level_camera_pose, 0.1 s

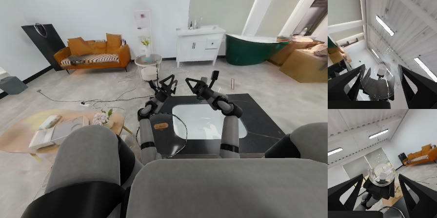R 111 285 476, -79 -41 46, 22 51 83, 88. L 41 290 498, 62 -63 47, -27 -73 -63, 81. Base. Camera 554, -3 72 70, 100 5 0
R528571369421459546522551583088 L510573374562437547473427437081 B500500500

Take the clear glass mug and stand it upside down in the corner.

R524570371421459546521551583090 L510573374562437546473427437039
